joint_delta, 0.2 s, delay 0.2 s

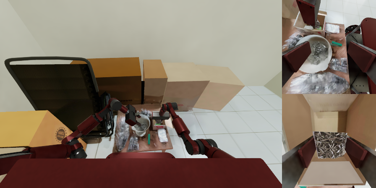R joints 136 -100 -90 -34 -9 70 9, 600 -182 72, 19 1 -98, -1 -100 -1, 52. L joints -113 -97 135 -83 -40 76 35, 505 9 228, -4 -62 -78, -99 -9 13, 73. Torso joints 270. Base. Camera 93 0 949, 71 0 -70, 0 -100 0

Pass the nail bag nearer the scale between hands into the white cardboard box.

R505500500526500480503495 L500506508492507502508499 B500500500
